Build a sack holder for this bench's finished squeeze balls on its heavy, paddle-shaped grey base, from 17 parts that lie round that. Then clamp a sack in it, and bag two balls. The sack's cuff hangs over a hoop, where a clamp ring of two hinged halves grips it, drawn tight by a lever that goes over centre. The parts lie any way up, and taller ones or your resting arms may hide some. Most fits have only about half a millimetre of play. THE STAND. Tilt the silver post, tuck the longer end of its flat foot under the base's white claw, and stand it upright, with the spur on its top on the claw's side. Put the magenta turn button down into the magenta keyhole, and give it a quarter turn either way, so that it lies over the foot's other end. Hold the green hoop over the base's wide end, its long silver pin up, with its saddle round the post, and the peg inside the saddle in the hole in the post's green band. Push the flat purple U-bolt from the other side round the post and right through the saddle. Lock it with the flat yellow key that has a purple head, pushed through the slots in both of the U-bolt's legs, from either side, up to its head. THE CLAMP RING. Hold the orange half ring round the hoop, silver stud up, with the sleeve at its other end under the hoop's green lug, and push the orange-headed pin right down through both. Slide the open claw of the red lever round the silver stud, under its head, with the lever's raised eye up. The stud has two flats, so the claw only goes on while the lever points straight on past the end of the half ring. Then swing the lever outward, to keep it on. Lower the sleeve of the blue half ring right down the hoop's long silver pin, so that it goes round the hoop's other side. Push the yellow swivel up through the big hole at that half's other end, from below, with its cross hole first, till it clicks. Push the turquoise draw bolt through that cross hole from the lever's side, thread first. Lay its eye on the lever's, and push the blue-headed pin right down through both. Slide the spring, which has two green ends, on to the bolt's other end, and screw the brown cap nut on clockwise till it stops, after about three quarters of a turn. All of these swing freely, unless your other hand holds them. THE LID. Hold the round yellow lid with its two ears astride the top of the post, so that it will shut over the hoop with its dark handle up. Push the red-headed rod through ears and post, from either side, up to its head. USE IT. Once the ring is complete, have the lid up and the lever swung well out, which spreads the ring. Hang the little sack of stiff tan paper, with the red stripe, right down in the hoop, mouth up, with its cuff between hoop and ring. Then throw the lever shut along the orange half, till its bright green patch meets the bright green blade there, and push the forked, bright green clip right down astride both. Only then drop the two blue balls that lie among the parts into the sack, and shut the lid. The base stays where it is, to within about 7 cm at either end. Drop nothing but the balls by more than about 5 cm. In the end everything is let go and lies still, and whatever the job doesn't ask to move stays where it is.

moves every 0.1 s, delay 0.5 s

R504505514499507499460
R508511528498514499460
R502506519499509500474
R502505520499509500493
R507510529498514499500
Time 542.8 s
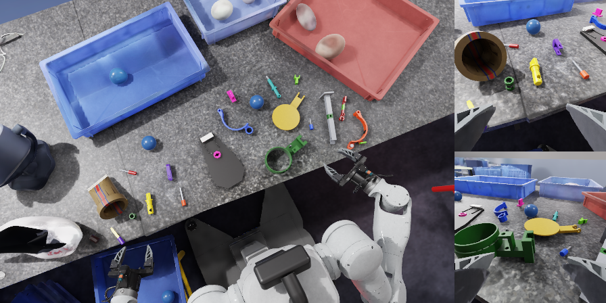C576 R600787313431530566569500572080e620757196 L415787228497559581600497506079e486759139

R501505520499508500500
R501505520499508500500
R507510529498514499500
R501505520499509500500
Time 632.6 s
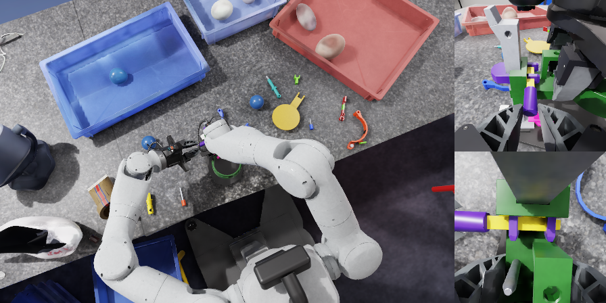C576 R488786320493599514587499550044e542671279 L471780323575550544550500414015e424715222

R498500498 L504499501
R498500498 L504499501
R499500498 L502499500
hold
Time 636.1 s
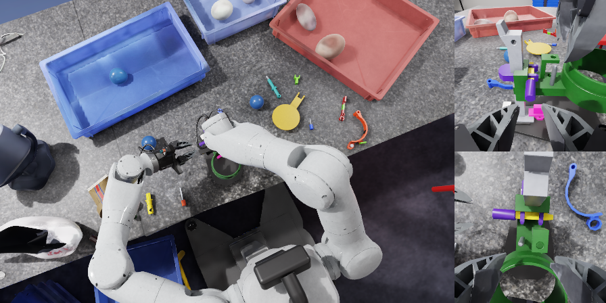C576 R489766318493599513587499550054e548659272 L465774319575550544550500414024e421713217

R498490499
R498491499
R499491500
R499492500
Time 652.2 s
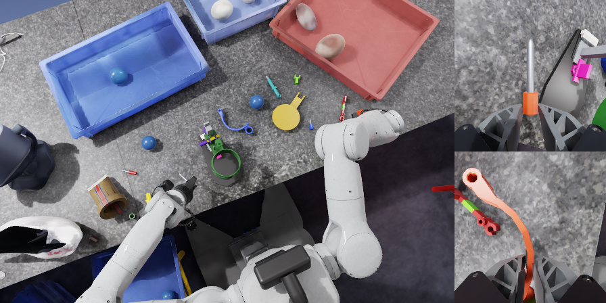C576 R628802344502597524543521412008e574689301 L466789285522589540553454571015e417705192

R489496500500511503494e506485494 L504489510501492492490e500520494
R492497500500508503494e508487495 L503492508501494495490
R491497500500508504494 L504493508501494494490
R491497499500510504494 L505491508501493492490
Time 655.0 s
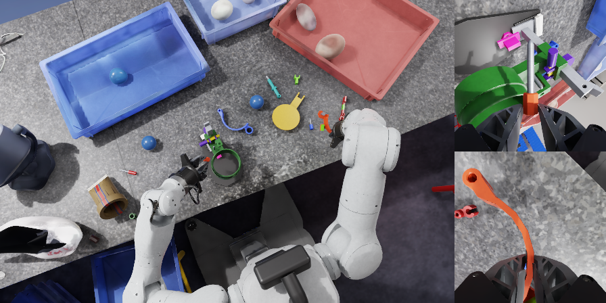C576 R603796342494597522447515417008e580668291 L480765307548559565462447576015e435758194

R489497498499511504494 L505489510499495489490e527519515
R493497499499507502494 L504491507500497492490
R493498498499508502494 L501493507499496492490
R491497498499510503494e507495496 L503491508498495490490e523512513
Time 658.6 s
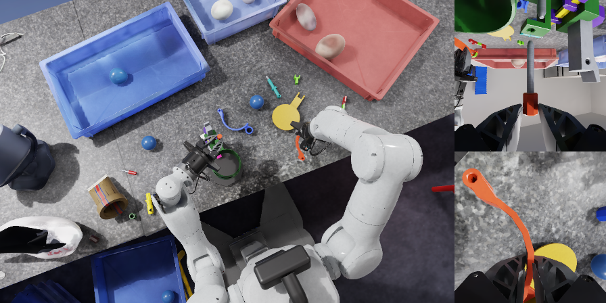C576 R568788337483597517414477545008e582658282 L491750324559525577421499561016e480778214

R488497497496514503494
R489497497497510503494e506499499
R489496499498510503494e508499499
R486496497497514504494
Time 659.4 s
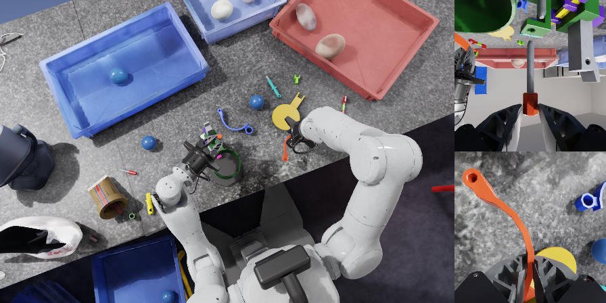C576 R560786335481597515436476573008e582658282 L491750324559525577421499561016e480778214

R489497498497511503494
R487497496496513503494
R488497498497510503494
R489497498497510503494
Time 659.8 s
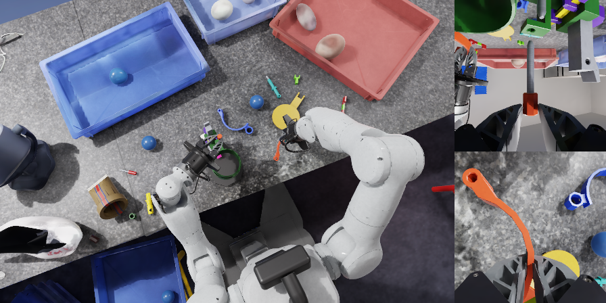C576 R555785334479597515453477585008e583657281 L491750324559525577421499561016e480778214

R488496498496514503494
R489497498497511502494
R488497498497510503494e507502502
R487497497496513503494e508503502
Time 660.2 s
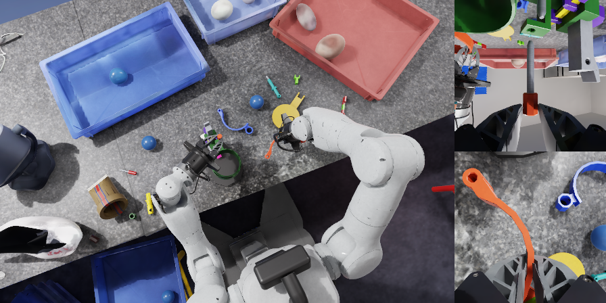C576 R550784333478597514468479593008e583657281 L491750324559525577421499561016e480778214

R488498497497511503494
R488498497497510503494
R487498497496513503494
R489498498497511502494
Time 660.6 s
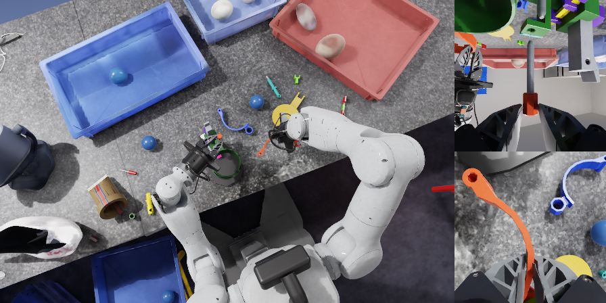C576 R546783333477596514484483597008e583658281 L491750324559525577421499561016e480778214

R489498498497511503494
R487497497496513503494
R488497498496510502494
R488497498497510502494
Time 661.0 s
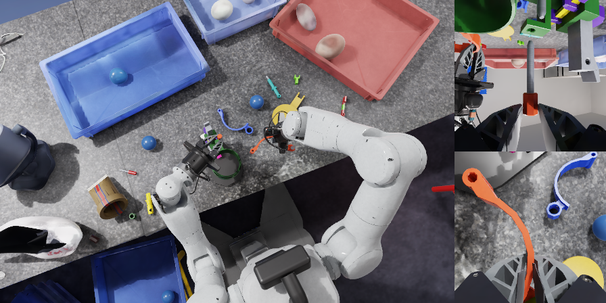C576 R540782331476596513506488599008e585658282 L491750324559525577421499561016e480778214

R488498498497512503494
R489498497497511503494
R490498497496510502494
R490498498497509502494
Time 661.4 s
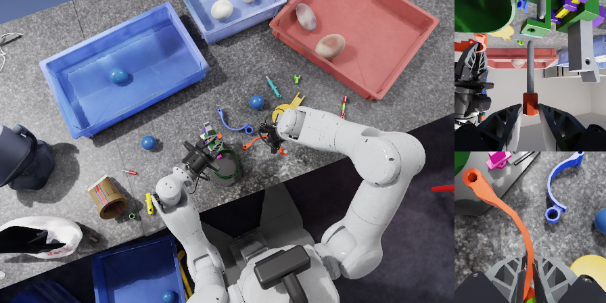C576 R536781330474596512523494597008e585659283 L491750324559525577421499561016e480778214

R491498499498508502494
R492499498497508502494
R495499499498504501494
R496500499500502500494
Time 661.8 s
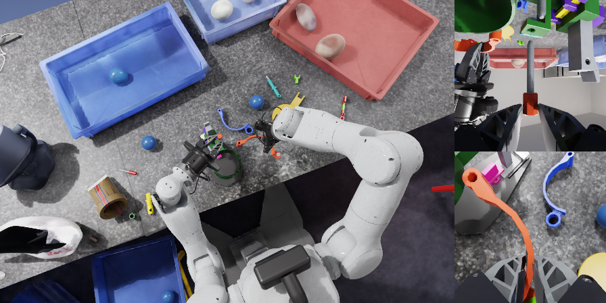C576 R531780329473596511540500592008e584659283 L491750324559525577421499561016e480778214

R496501497
R495501495499501500494e502502502
R495501495499502501494e503502502
R495501496
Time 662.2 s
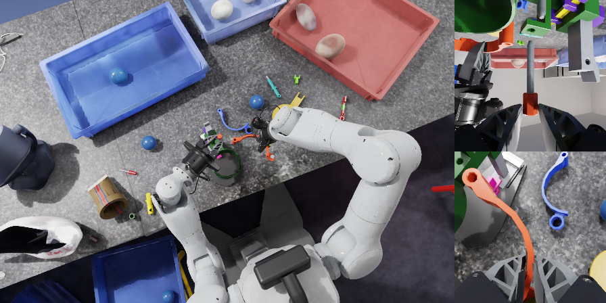C576 R528779329472595511549504587008e584660283 L491750324559525577421499561016e480778214

R496501496499501501494
R496501496
R497501497499502500494
R497501497
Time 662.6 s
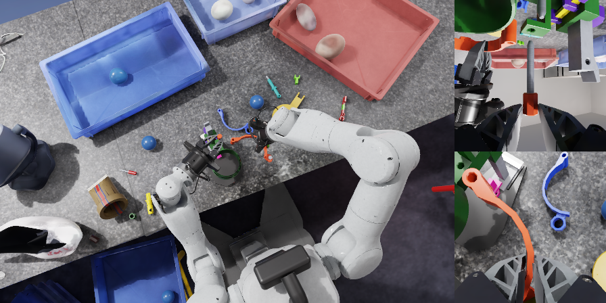C576 R526779328472595512551504586008e583660284 L491750324559525577421499561016e480778214

R497501497
R496501497499501500494
R496501496
R497501497500502500494
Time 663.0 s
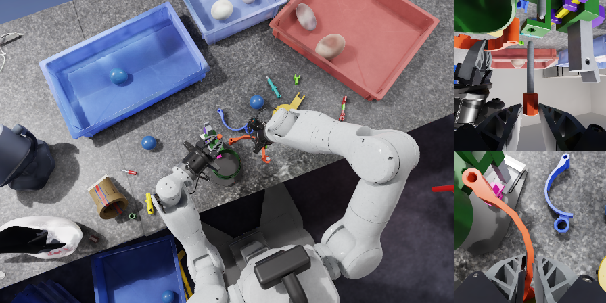C576 R525779327471595512553506584008e583660284 L491750324559525577421499561016e480778214

R497500497
R496501496499501501494
R498500498
hold
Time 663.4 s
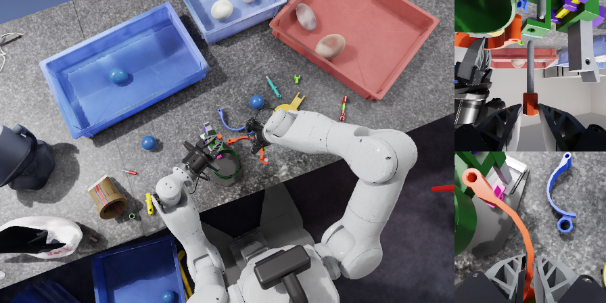C576 R523779326472595511554507584008e582660284 L491750324559525577421499561016e480778214

hold
hold
R497501497
R495502494501501500494
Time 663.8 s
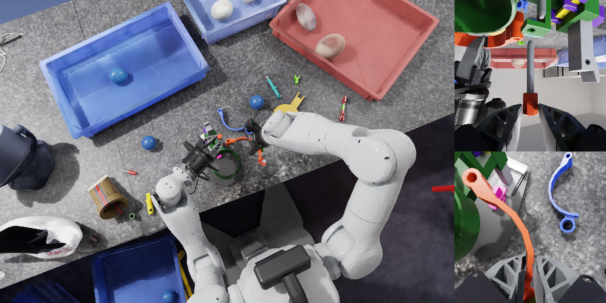C576 R522780325472595511556507582008e582660284 L491750324559525577421499561016e480778214

R496502494
R497502494500500500494
R497501496
R496501495500501501494
R496501495
R498501497
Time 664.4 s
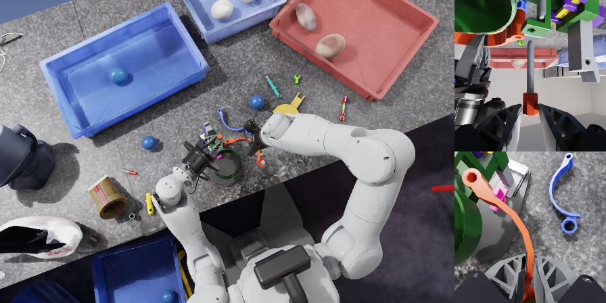C576 R521780324471595512557507582008e581660284 L491750324559525577421499561016e480778214

hold
R499501499
R498501498
R498501498
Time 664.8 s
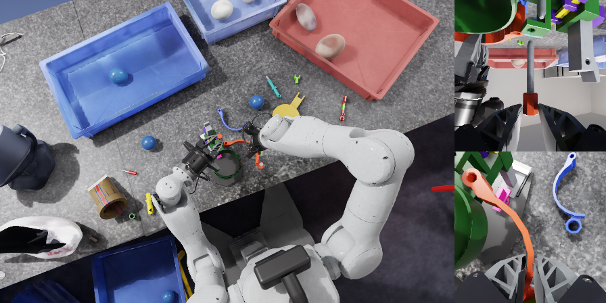C576 R520780322471595513558507581008e581660284 L491750324559525577421499561016e480778214

hold
hold
hold
R497498500501500497494
R493497500502500495494
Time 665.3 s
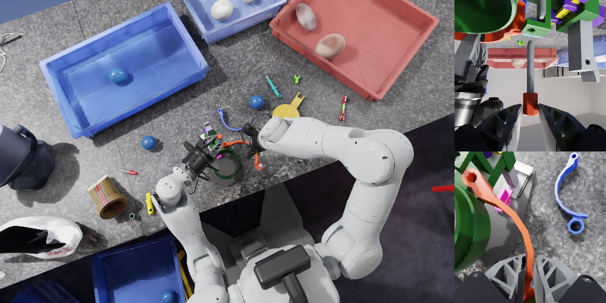C576 R519781322471595513558507581008e580660284 L491750324559525577421499561016e480778214

R493497501502500497494
R495497501502500497494
R496497502502500496494
R495496501502500497494
R496497501502500498494
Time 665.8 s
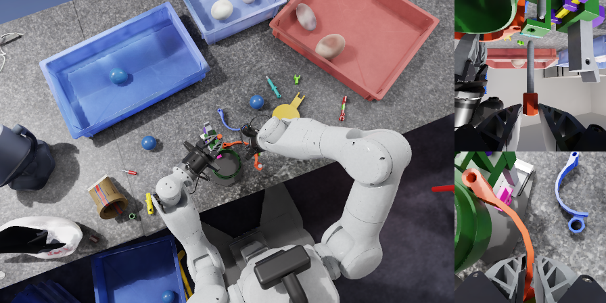C576 R518780321474596514559504581008e578659283 L491750324559525577421499561016e480778214

R496498501
R495498501
R495498501
R495499502
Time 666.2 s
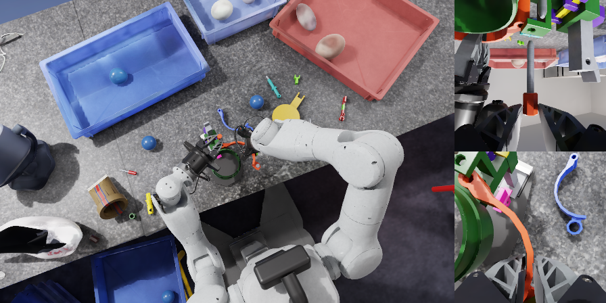C576 R516780321479596516559500581008e574658282 L491750324559525577421499561016e480778214

R496499502
R497499501
hold
hold
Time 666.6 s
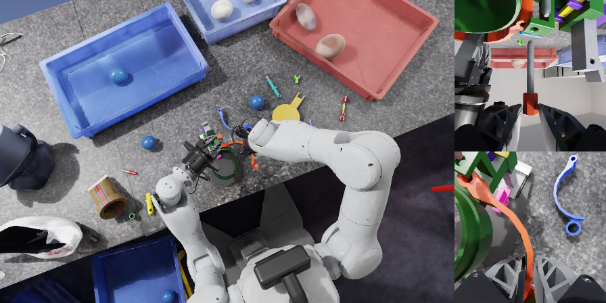C576 R515779321480596517559498581007e572658282 L491750324559525577421499561016e480778214

hold
hold
R498499500499501500494
R497499500499501499494
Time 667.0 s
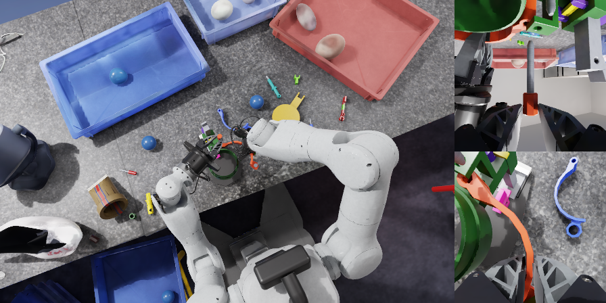C576 R514779322480596517559498581007e571658282 L491750324559525577421499561016e480778214

R496499500500501499494
R496499500499502498494
R497499500499502498494
R497499500500502498494
R497499499499502498494
R497499499499502498494
hold
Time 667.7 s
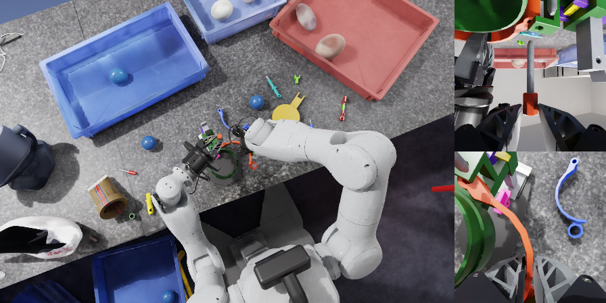C576 R513779321481597516560498580007e570658281 L491750324559525577421499561016e480778214

R501499500
R502501500
R501502501
R502501501
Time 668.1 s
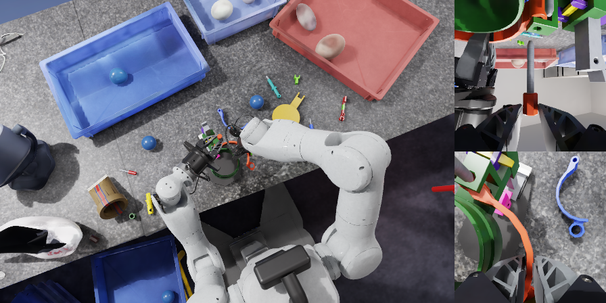C576 R511778321484597516563498578007e567659281 L491750324559525577421499561016e480778214

R502500501e505503504
R502500500e506502504
R501500498
R501500499
R502500500
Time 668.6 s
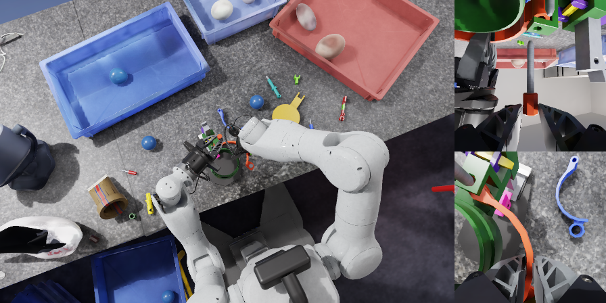C576 R511778321484597516563498578007e567659281 L491750324559525577421499561016e480778214

hold
hold
hold
hold
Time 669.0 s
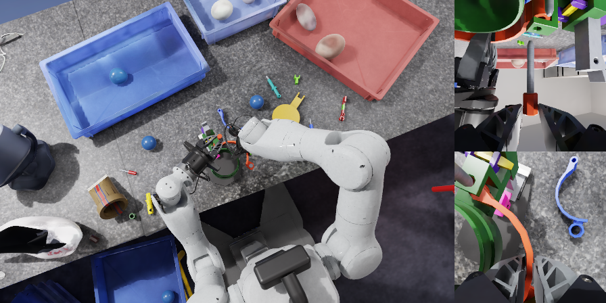C576 R511778321484597516563497578007e568659282 L491750324559525577421499561016e480778214

R503500501
R504500501
R505500502
R505500502
R503500501
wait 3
L498500500
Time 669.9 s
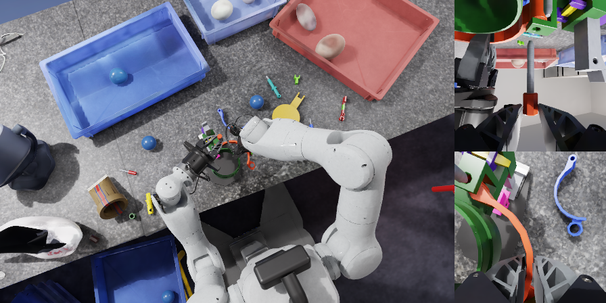C576 R512778322484598516563498578007e569659282 L491750324559525577421499561016e480778214

L496500500
L495500500500499500490
L495500500
L496500500
L497500500
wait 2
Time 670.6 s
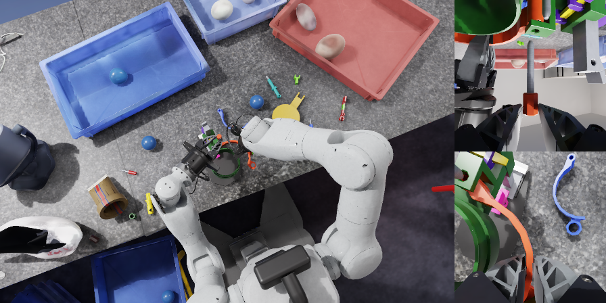C576 R513778322485598516563497578007e569659282 L490751324559526577421499561016e479778214

hold
L500501500
L500503500
L500505500499499500490
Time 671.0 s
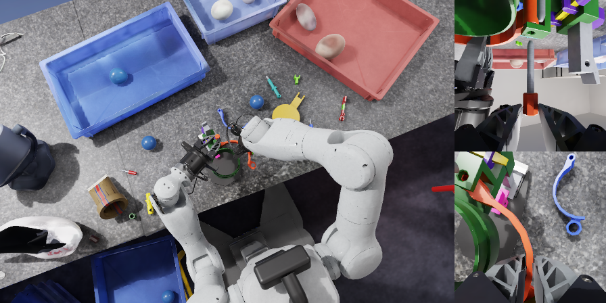C576 R513778322485598516563497578007e569659282 L489751324558526577420499560016e479778213

L499504500
L500502500
hold
L500502500
L500503500
L500503500
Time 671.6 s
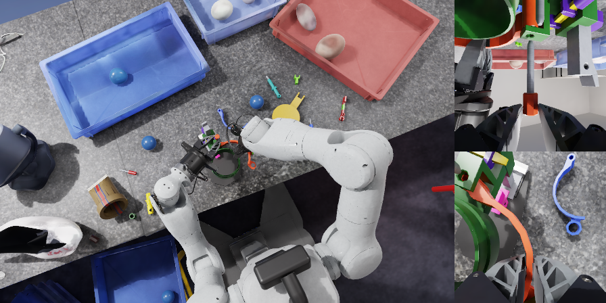C576 R513778322485598516563497578007e569659282 L489752324558526577420499560016e479778213

L500502500
L500502500
L500502500
L500503500
L500503500
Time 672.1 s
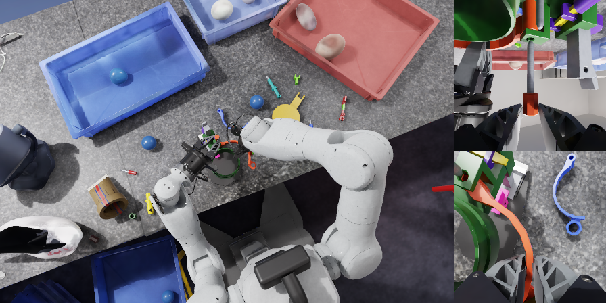C576 R513778322485598516563497578007e569659282 L489753324558526577420500560016e479778213

L500504500
L500504501
L500503501
L500503500
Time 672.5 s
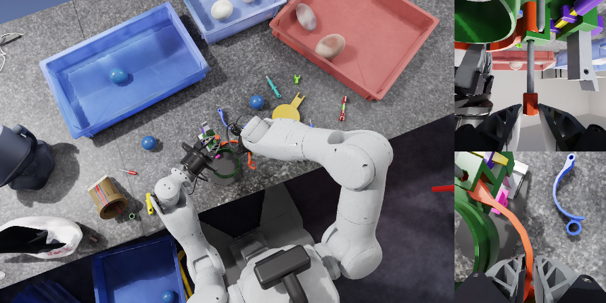C576 R513778322485598516563497578007e569659282 L489753324558526577420499560016e480778212

L500504500
L500504500
L500502500
hold
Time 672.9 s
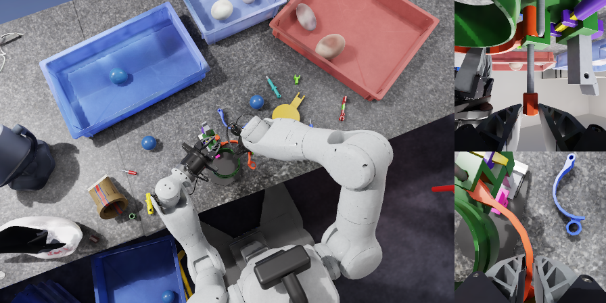C576 R513778322485598516563497578007e569659282 L489754324558526577420499560015e480778212

hold
hold
L500504500
L500508500
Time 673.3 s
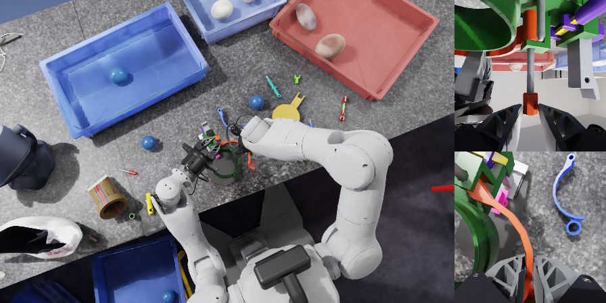C576 R513778322485598516563497578007e569659282 L489756324558526577420499560015e480778211

L500511500499501501490
L500513500
L500511500
L499511500
L499511501
L499513501
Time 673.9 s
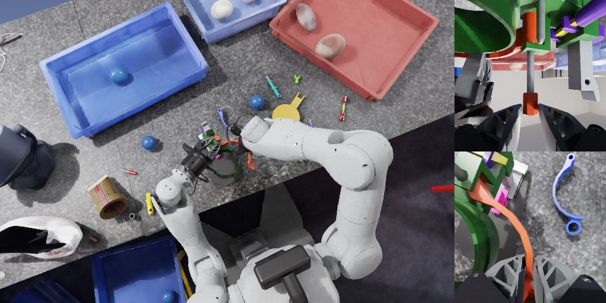C576 R513778322485598516563497578007e569659282 L489758324558526577420499560016e481779211

L499516501
L499517500497499500490
L499517500496499500490
L499518500496499500490
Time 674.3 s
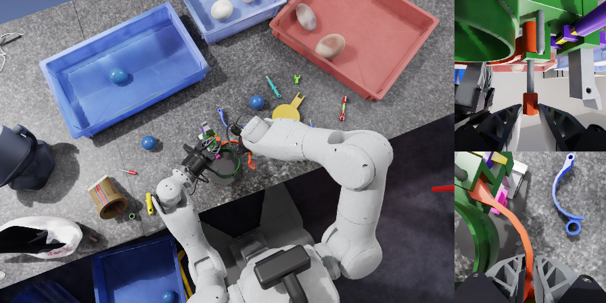C576 R513778322485598516563497578007e569659282 L489759324559525577421498561016e481779210

L499518499496499500490
L499518498495499500490
L498519499495499501490
L497519499495499501490
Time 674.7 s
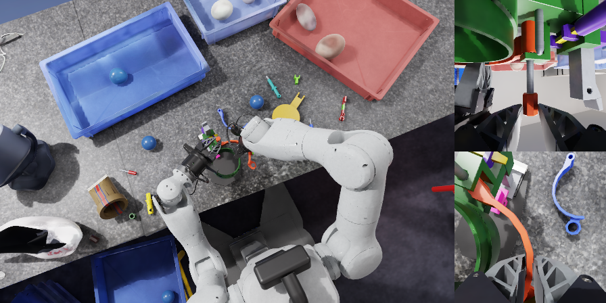C576 R513778322485598516563497578007e569659282 L490759324559524577421497561015e482779210

L498520500495500501490
L498520501495500501490
L499521500495499500490
L499521500495499500490
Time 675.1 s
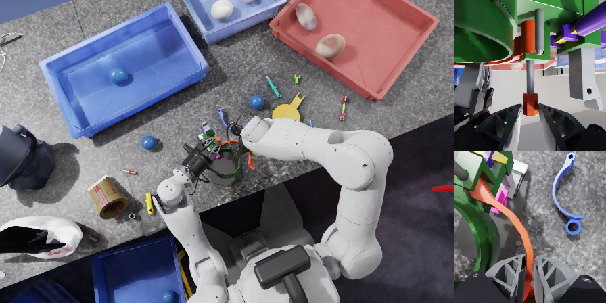C576 R513778322485598516563497578007e569659282 L490759324559524578421497561015e482779210

L499522499495499500490
L498522498495499501490
L498523498495499501490
L498523499495499500490
L498524499494499500490
